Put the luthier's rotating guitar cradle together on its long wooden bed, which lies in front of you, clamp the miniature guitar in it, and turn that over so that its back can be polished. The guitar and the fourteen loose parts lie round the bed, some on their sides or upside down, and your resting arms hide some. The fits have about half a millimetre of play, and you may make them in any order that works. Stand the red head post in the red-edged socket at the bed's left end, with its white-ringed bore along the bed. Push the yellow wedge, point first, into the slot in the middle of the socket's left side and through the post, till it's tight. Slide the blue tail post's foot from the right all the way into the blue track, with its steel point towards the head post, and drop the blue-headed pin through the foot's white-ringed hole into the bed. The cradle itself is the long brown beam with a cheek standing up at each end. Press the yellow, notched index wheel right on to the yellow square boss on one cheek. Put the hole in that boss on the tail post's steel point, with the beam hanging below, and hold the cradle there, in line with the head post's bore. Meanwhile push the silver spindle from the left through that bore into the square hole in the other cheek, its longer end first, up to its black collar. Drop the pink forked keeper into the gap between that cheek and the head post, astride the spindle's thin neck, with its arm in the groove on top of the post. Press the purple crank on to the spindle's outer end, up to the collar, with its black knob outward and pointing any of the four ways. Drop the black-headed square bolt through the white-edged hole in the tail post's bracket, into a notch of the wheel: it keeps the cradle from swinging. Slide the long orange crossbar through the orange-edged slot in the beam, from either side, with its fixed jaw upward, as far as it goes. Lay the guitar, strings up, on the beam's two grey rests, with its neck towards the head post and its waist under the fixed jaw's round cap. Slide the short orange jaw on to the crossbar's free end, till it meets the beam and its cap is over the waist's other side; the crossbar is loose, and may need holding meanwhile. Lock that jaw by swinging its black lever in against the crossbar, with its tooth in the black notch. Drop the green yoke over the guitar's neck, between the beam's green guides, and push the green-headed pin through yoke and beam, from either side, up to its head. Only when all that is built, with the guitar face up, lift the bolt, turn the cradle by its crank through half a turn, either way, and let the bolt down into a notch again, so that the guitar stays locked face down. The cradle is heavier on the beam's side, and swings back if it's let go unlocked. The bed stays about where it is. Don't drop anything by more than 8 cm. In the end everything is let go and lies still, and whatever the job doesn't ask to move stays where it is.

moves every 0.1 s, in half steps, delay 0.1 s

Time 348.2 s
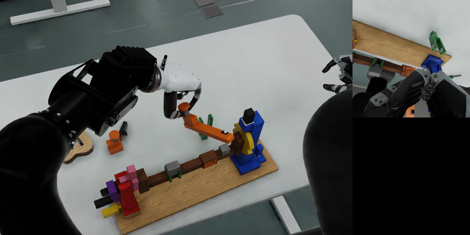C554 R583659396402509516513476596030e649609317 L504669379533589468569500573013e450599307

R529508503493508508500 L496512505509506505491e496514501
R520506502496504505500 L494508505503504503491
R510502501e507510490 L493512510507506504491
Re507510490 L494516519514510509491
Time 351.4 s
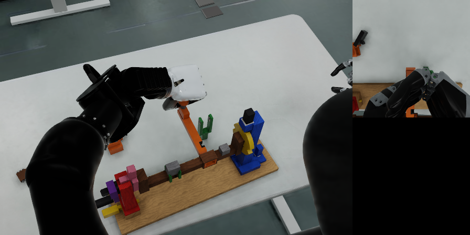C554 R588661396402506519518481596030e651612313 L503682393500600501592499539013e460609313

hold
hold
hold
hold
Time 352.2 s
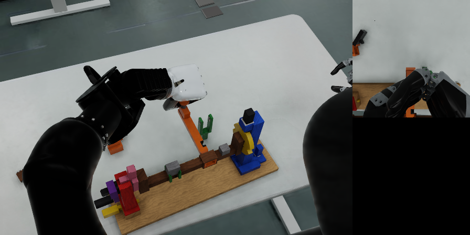C554 R588661396402505519518480596031e652612313 L503682393501600502591498541013e459609313

L501502492498498499491
L501502492497498497491
L502502492
L502504492
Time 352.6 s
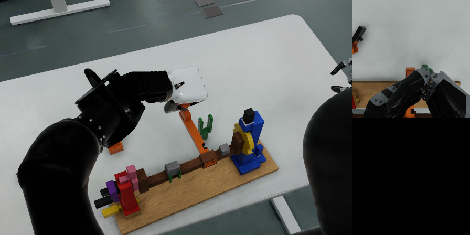C554 R588661396402505519518480596031e652612313 L504682392503600501591497541013e458608312

L502506492496498499491
L501506492494498498491
L502504494
L502506494495500496491
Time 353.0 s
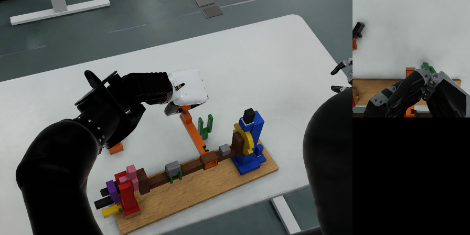C554 R588661396402505519518480596031e652612313 L504683390503600499591497542013e458608312

L502508492493500496491
L503508497
L504508495496498499491
L504508493494498498491
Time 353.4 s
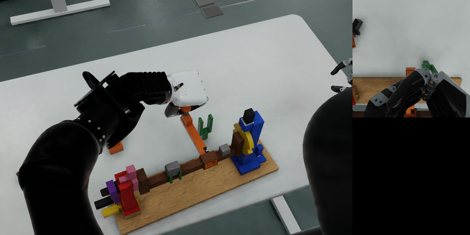C554 R588661396402505519518480596031e652612313 L504684390505600496591497542013e458609313

L504508493494500498491
L504504493
L505502491
L506500489
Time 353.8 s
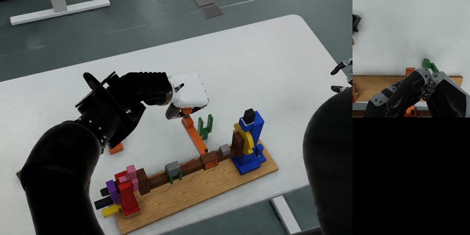C554 R588661396402505519518480596031e652612313 L505685388506600493591498542013e458609313

L503498490
L503498490
L502498492
L502498492
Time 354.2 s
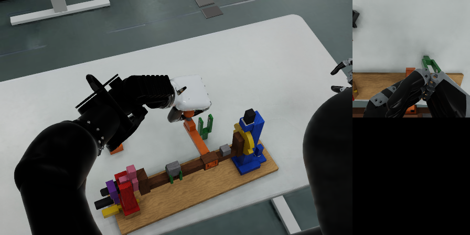C554 R588661396402505519518480596031e652612313 L506684386506600493591498542013e457608312

L500500494
L500500494
L502498492
L503498490
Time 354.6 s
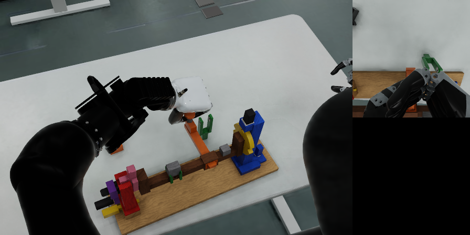C554 R588661396402505519518480596031e652612313 L507684385506600493591498542013e457607312

L501498490
L501498492
L501498492
L501498492e487502494
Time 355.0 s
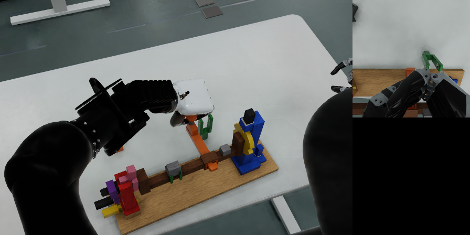C554 R588661396402505519518480596031e652612313 L507684383506600493591498542013e456606311

L500500494e489504496
L500502494
L502500492
L501500490
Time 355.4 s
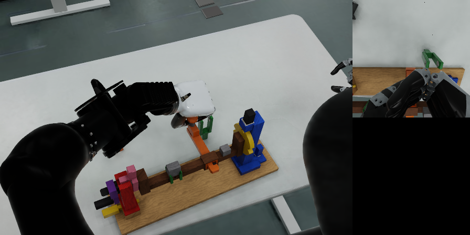C554 R588661396402505519518480596031e652612313 L508684382506600493591498542013e454606311

L501500490
L501498490
L501498490
L502498492
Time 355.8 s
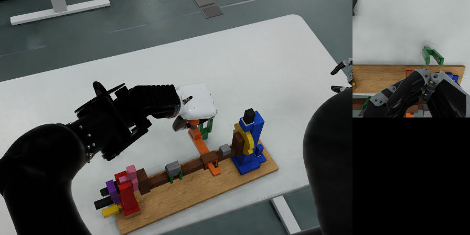C554 R588661396402505519518480596031e652612313 L509684380506600493591498542013e453605310

L499500496
L500500494
L501498492
L503498490
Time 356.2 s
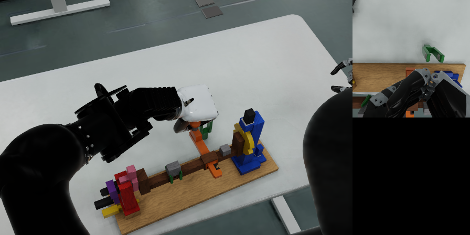C554 R588661396402505519518480596031e652612313 L509684378506600493591498542013e453605310

L501498492
L501498492
L501498492
L503500490
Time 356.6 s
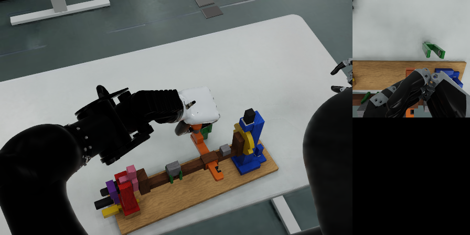C554 R588661396402505519518480596031e652612313 L510683377506600493591498542013e452604309

L502500494
L500498494
L501498490
L501498490
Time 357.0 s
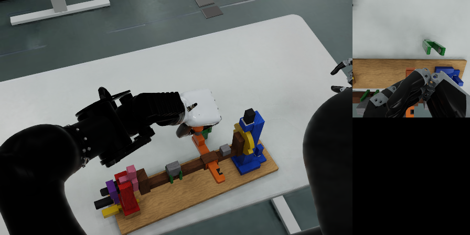C554 R588661396402505519518480596031e652612313 L511683375506600493591498542013e452603309

L501498492
L502498492
L502498492
L503498490
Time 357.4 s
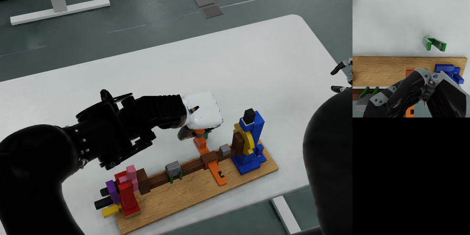C554 R588661396402505519518480596031e652612313 L512683373506600493591498542013e451602308

L500500494
L500498494
L501498492
L503498490
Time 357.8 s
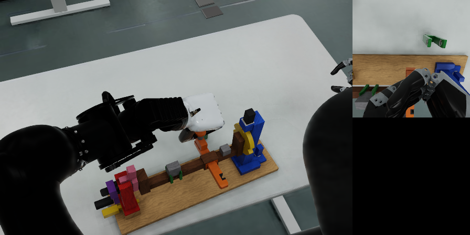C554 R588661396402505519518480596031e652612313 L512683372506600493591498542013e450602308

L502498492
L501498492
L501498490
L503498490
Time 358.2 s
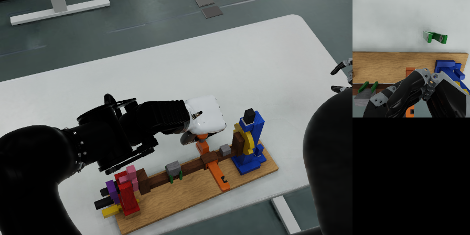C554 R588661396402505519518480596031e652612313 L513683370506600493591498542013e450601308

L502498494
hold
hold
hold
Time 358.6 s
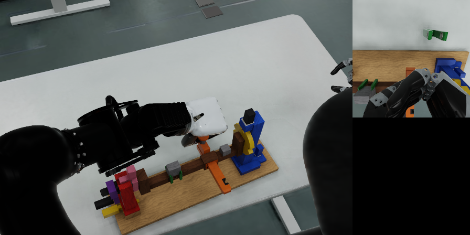C554 R588661396402505519518480596031e652612313 L513683369506600493591498542013e450601307

hold
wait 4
L501500498
hold
hold
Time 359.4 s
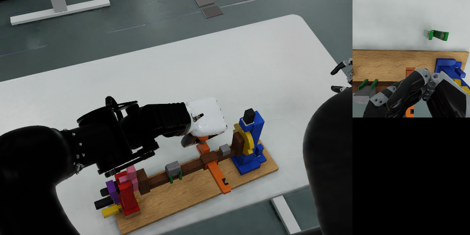C554 R588661396402505519518480596031e652612313 L513683369506600493591498542013e450601307

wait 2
L500500500500500500532
L500500500500500500532
L500500500500500500520
L501500498500500500505
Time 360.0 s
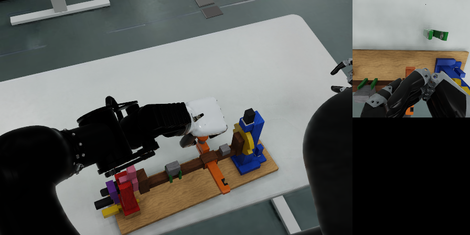C554 R588661396402505519518480596031e652612313 L513682369506600493591498542034e449601307

L501500498
L500502500
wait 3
L491500510501498498500
L484498518499496497500
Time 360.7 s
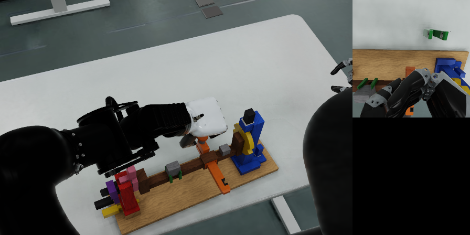C554 R588661396402505519518480596031e652612313 L513682369506600493591497542035e449601307

L479498521499494497500
L480496523501494496500
L487498515
L483504507499492496500
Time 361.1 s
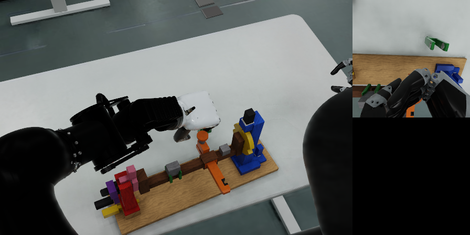C554 R588661396402505519518480596031e652612313 L509682373508599494589495545035e448602307

L479510506497488495500
L473512506496486492500
L473514506496486492500
L470514507497486495500
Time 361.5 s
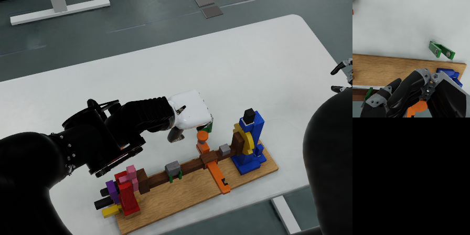C554 R588661396402505519518480596031e652612313 L505684375513599493584492553035e446604306

L482508503499490497500
L481508500499490496500
L476512497498488493500
L472514495496486492500
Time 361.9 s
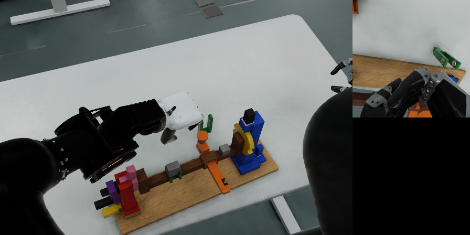C554 R588661396402505519518480596031e652612313 L501686375517598493580491559035e444605305

L473516493495486494500
L472516495497486495500
L482510496497492497500
L483506495497492495500
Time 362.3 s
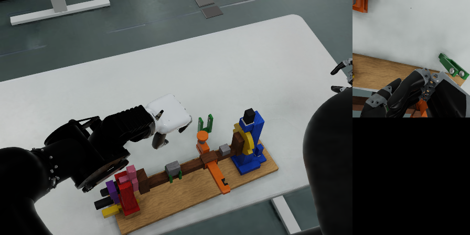C554 R588661396402505519518480596031e652612313 L496689374521597493574489567035e441607302

L476504497497490495500
L470506497497488495500
L470504497497488495500
L470504495498488493500
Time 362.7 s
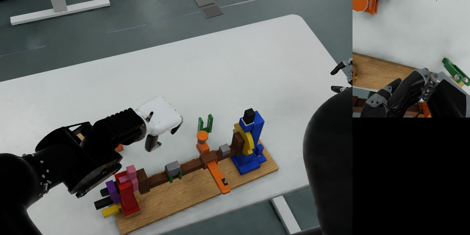C554 R588661396402505519518480596031e652612313 L491689374525597493569488571035e438608301

L472504495498488493500
L472504495497488495500
L472502495497490495500
L470500497497490495500
